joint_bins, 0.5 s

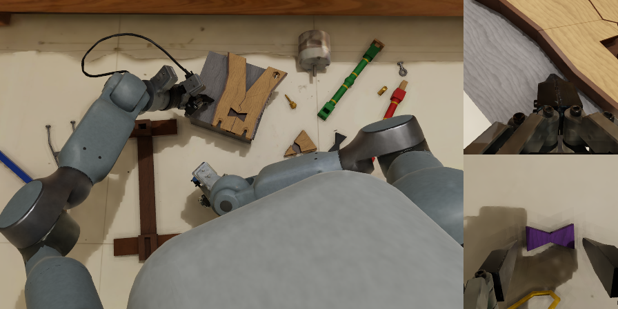R joints -39 65 -58 91 87 -22 58, 258 1 28, 24 9 -97, 34 -94 0, 63. L joints 16 -75 48 -48 -25 11 47, 478 -97 114, -5 -66 -75, -99 -6 12, 0. Camera 93 13 1203, 20 -9 -98, -41 -91 0

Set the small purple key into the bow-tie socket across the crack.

132 131 121 121 129 135 124 144 128 128 128 128 128 128 128 0
